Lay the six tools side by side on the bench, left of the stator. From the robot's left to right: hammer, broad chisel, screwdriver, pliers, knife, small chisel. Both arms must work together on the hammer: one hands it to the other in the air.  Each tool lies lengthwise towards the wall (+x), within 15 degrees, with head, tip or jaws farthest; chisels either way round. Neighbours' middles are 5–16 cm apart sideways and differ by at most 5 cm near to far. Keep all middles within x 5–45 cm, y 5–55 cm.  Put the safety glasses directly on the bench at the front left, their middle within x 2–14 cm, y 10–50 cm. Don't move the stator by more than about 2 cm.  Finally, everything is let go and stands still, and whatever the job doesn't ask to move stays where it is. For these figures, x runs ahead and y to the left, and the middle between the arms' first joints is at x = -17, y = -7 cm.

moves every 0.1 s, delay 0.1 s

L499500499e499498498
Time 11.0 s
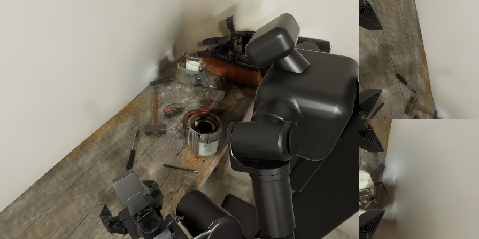C546 R517651518408528527529501596103e617677448 L460651325451557566580498560104e553661284

L496500498497501500500e497494493
L492500495494502500500e493486485
L488501495492503499500e489479478
L485501495490504498500e484471473
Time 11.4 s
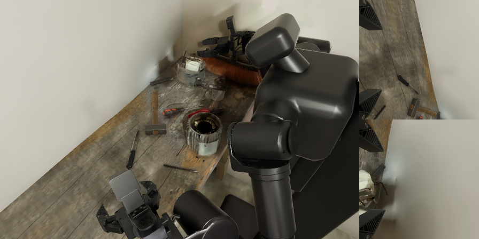C546 R517651518408528527529501596103e617677448 L458651324453560565581501558104e551658281

L482500496487506498500e479464470
L479500498486507499500e474457470
L476501503485508498500e469452473
L475503509484509497500e462447477
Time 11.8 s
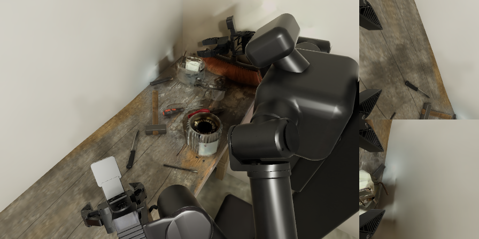C546 R517651518408528527529501596103e617677448 L450651323459571557586508551104e542644270

L474505518484510497500e456444484
L475509526484511497500e453444492
L477513533485512497500e449446502
L480518541486513496500e446450512
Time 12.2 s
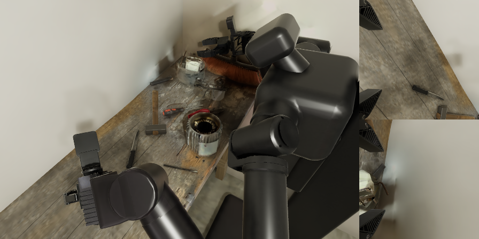C546 R517651518408528527529501596103e617677448 L439653331468583546592514537104e525623265

L485523548487513495500e443455522
L490529555488513495500e443461531
L497535559489513495500e445469538
L505539561491513494500e449478544
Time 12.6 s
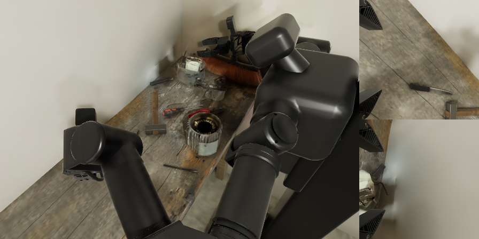C546 R517651518408528527529501596103e617677448 L433662351480591537597514519104e503606273

L512541562492513494500e454486548
L518543558493511494500e460492549
L523542555494510494500e466498549
L525539549495509494500e473502545
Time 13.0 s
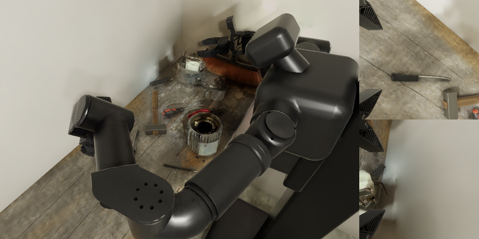C546 R517651518408528527529501596103e617677448 L437677375492595530600508502104e486600291

L526535543497508495500e479505540
L523528535498506496500e485506533
L518522524498504497500e490506525
L512514514499503498500e494504515
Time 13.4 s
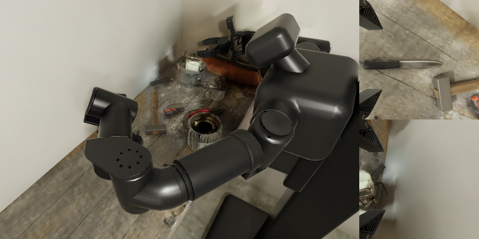C546 R517651518408528527529501596103e617677448 L446689390500596526600502493104e478601305

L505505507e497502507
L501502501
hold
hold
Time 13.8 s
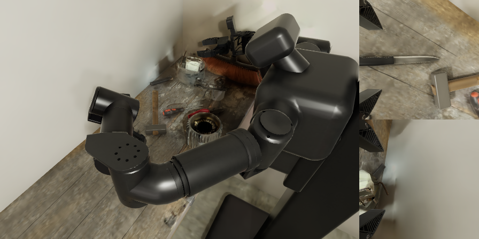C546 R517651518408528527529501596103e617677448 L448692393502597526600500491104e477602308

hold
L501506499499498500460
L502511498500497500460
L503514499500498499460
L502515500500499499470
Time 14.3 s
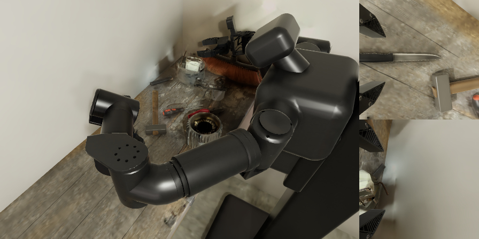C546 R517651518408528527529501596103e617677448 L448694393501597526600500493075e477603308

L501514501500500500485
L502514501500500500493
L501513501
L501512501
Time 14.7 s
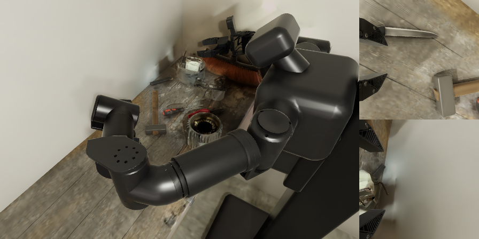C546 R517651518408528527529501596103e617677448 L448699393501596526600501494053e477606309

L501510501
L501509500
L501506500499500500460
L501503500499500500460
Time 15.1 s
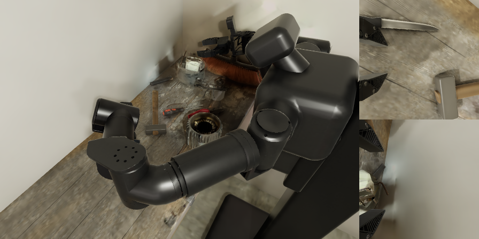C546 R517651518408528527529501596103e617677448 L448702394501597526600500494048e476607310

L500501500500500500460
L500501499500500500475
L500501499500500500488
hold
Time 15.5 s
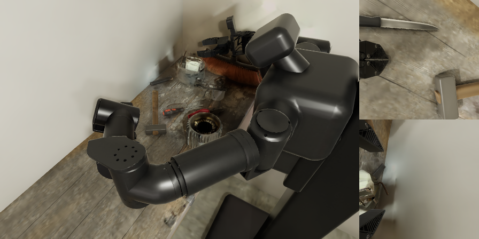C546 R517651518408528527529501596103e617677448 L448703394501597526600500494000e476607310

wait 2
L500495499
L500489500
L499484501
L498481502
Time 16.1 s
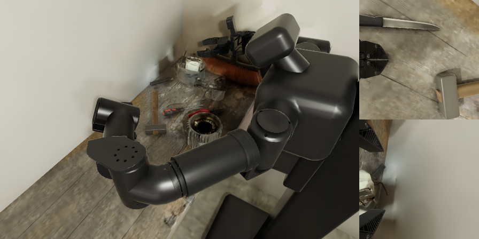C546 R517651518408528527529501596103e617677448 L449701393502597525600500494000e476606309

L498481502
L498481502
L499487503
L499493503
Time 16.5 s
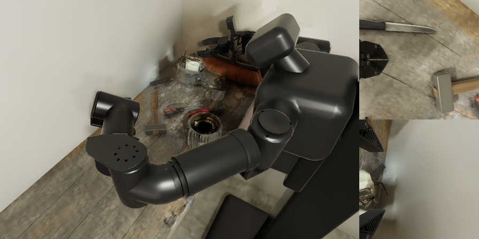C546 R517651518408528527529501596103e617677448 L448696393502597525600500494000e477604309

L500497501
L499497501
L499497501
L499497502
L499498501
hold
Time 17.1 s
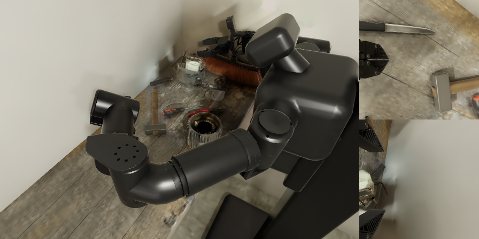C546 R517651518408528527529501596103e617677448 L448695393501597526600500494000e477604309

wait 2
L500500501500500500540
L500500501500500500540
L500500500500500500540
L500500500500500500526
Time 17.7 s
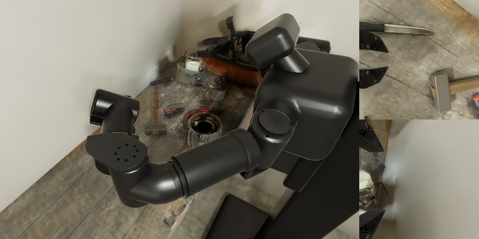C546 R517651518408528527529501596103e617677448 L448694393501597526600500494032e477604309

L500500500500500500514
L500500500500500500507
hold
hold
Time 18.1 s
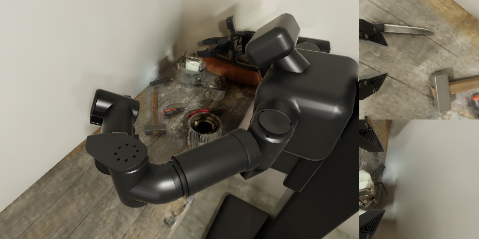C546 R517651518408528527529501596103e617677448 L448694393501597526600500494051e477604309

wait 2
L495497499
L491494497
L488493497
L488494497500501500500
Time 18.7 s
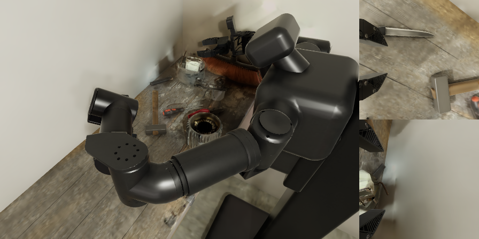C546 R517651518408528527529501596103e617677448 L446693393501597526600500494052e477603309

L487495496
L487496496
L486498496
L486499496500501500500
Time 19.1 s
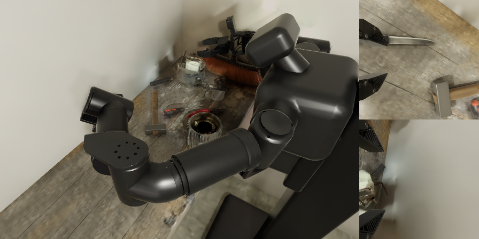C546 R517651518408528527529501596103e617677448 L441690392502597526600500493052e477602309

L487500496
L487501497
L487502497
L487502497500501500500
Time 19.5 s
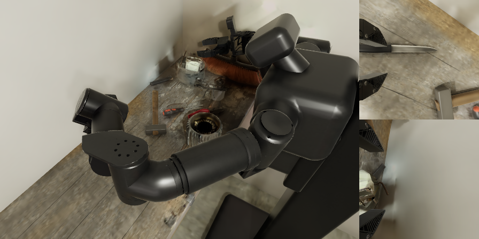C546 R517651518408528527529501596103e617677448 L436690390502597526600500492052e476601309

L487504496
L487505496
L491509498499501500500
L494514499
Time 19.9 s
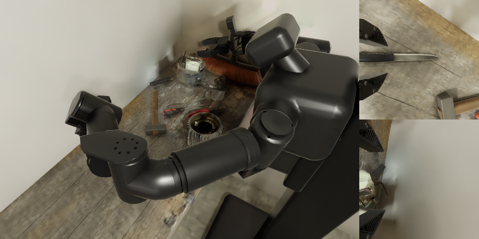C546 R517651518408528527529501596103e617677448 L430691389502596527600501491052e476602310

L498517499
L500517499
L501517500
L502517501
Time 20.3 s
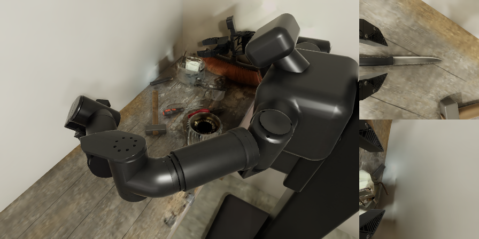C546 R517651518408528527529501596103e617677448 L428696389502597526600501490052e475604312

L503513500
L503510500
L502510500
L502511500
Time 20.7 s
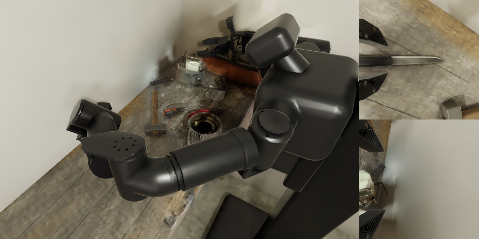C546 R517651518408528527529501596103e617677448 L428699390502597526600501490052e475605313

L502511500
L502507500500500499460
L502505499500500499460
L502503499500501500460
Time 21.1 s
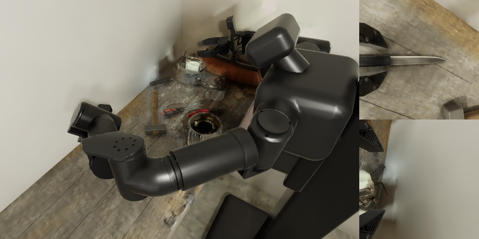C546 R517651518408528527529501596103e617677448 L428702390502597526600500491034e475606314

L502503499499501500476
L502503499499500499479
L501503499499500499479
L501502498500500500479
